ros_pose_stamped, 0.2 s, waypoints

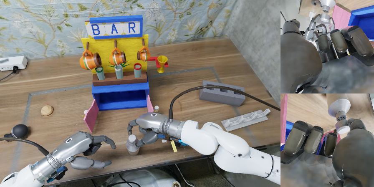R 367 -1 125, -13 47 -87, -98 -17 6, 30, tips -53 -141 235, -53 -183 237, -22 -139 139, -2 -145 133, 13 -153 127. L 307 87 179, -23 -76 -61, 88 -43 20, 38, tips -54 146 218, -55 196 219, -21 150 135, -3 156 125, 14 163 110. Camera 108 26 793, 57 -12 -82, -20 -98 0
right_pose: {position: {x: 0.3667, y: -0.0013, z: 0.1248}, orientation: {x: -0.735, y: 0.629, z: 0.211, w: 0.142}}
right_gripper: {position: 0.0302}
right_thumb: {thumb_x: -0.0532, thumb_y: -0.1406, thumb_z: 0.2353}
right_index: {index_x: -0.0532, index_y: -0.1833, index_z: 0.2366}
right_middle: {middle_x: -0.0216, middle_y: -0.1395, middle_z: 0.1395}
right_ring: {ring_x: -0.0019, ring_y: -0.1447, ring_z: 0.1335}
right_little: {little_x: 0.0127, little_y: -0.1533, little_z: 0.1265}
left_pose: {position: {x: 0.3068, y: 0.0867, z: 0.1791}, orientation: {x: 0.783, y: 0.440, z: -0.315, w: 0.306}}
left_gripper: {position: 0.0380}
left_thumb: {thumb_x: -0.0544, thumb_y: 0.1463, thumb_z: 0.2185}
left_index: {index_x: -0.0548, index_y: 0.1962, index_z: 0.2192}
left_middle: {middle_x: -0.0206, middle_y: 0.1505, middle_z: 0.1353}
left_ring: {ring_x: -0.0030, ring_y: 0.1565, ring_z: 0.1254}
left_little: {little_x: 0.0142, little_y: 0.1634, little_z: 0.1100}

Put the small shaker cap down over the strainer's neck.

right_pose: {position: {x: 0.3646, y: -0.0004, z: 0.1175}, orientation: {x: -0.735, y: 0.628, z: 0.213, w: 0.141}}
right_gripper: {position: 0.0000}
left_pose: {position: {x: 0.3068, y: 0.0875, z: 0.1799}, orientation: {x: 0.785, y: 0.439, z: -0.314, w: 0.305}}
left_gripper: {position: 0.0404}
left_thumb: {thumb_x: -0.0544, thumb_y: 0.1465, thumb_z: 0.2184}
left_index: {index_x: -0.0547, index_y: 0.1959, index_z: 0.2191}
left_ring: {ring_x: -0.0029, ring_y: 0.1564, ring_z: 0.1256}
